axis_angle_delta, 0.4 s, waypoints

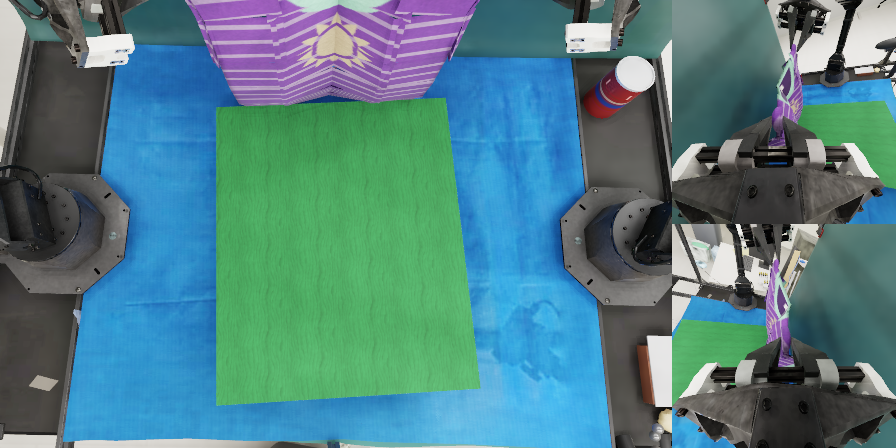R 151 -103 491, 21 89 -41, 94 -6 35, 12. L 133 151 498, 37 -84 -39, -91 -23 -35, 11. Camera -157 33 816, 23 -2 -97, 2 -100 2

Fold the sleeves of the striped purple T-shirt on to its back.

right position: -6.0 -0.7 -2.6; rotation: -0.08 0.92 0.38 7.8; gripper: 0.0
left position: -6.2 -0.5 -3.0; rotation: -0.06 0.90 -0.43 7.9; gripper: 0.0
